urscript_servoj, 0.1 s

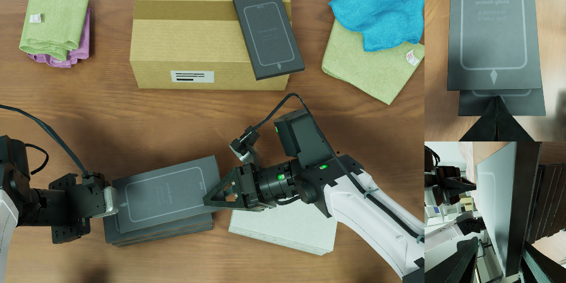R joints 25 86 43 -19 -62 29, 205 6 147, -17 89 -42, 11 -40 -91, 40. L joints 16 73 43 -65 39 98, 191 201 123, 13 -61 -78, -98 -19 -1, 0. Camera 32 11 904, 35 0 -94, 0 -100 0
servoj([0.4339, 1.5013, 0.7444, -0.3232, -1.0880, 0.5100]) # right
rq_move(142) # right
servoj([0.2847, 1.2673, 0.7465, -1.1307, 0.6748, 1.7164]) # left
rq_move(255) # left

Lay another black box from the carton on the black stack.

servoj([0.4061, 1.5584, 0.6817, -0.2931, -1.1090, 0.4640]) # right
rq_move(118) # right
servoj([0.2803, 1.2761, 0.7426, -1.1357, 0.6573, 1.7163]) # left
